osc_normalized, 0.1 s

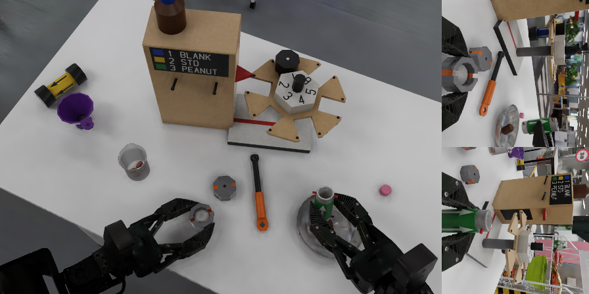R 449 -65 112, 56 79 -23, 82 -58 0, 32. L 355 126 34, 83 -48 -28, -50 -87 1, 46. Camera 158 -4 826, 39 19 -90, 43 -90 0

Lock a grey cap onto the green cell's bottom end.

[-0.024, 0.070, 0.052, 0.032, -0.018, 0.061, 0.58, 0.034, -0.046, 0.018, 0.001, -0.002, -0.071, 0.27]
